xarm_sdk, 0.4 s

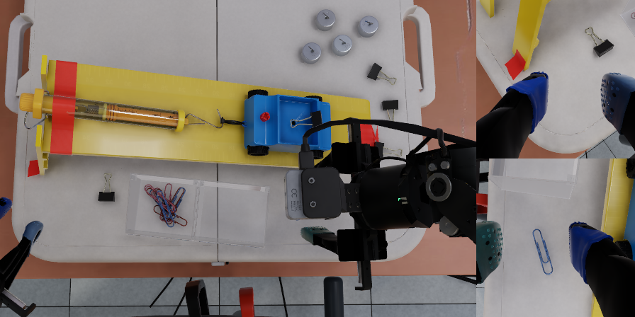R 238 -100 82, -4 57 -82, 100 4 -2, 41. L 222 217 94, 61 -41 -68, -56 -83 0, 37. Camera 204 -35 638, 16 3 -99, 1 -100 -2
right.set_servo_cartesian([238.2, -99.9, 82.0, -178.9, -34.5, 91.8])
right.set_gripper_position(352)
left.set_servo_cartesian([221.7, 217.4, 93.5, -179.7, -47.2, -34.3])
left.set_gripper_position(315)

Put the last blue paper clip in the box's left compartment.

right.set_servo_cartesian([240.7, -120.1, 61.9, -182.7, -36.1, 102.3])
right.set_gripper_position(356)
left.set_servo_cartesian([221.5, 217.3, 93.5, -179.7, -47.3, -34.3])
